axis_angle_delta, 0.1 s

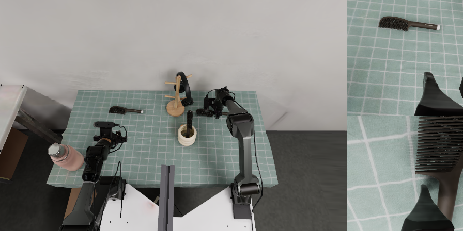R 469 -236 20, 4 -7 -100, 99 -12 4, 41. L 224 302 227, 68 1 -73, 1 -100 0, 34. Camera -131 20 1099, 47 1 -88, 3 -100 1

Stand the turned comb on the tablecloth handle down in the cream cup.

right position: 0.4 -0.2 -0.7; rotation: -0.51 -0.29 0.81 0.6; gripper: 3.7
left position: 0.0 0.0 0.0; rotation: -0.35 -0.59 -0.72 0.1; gripper: 3.4
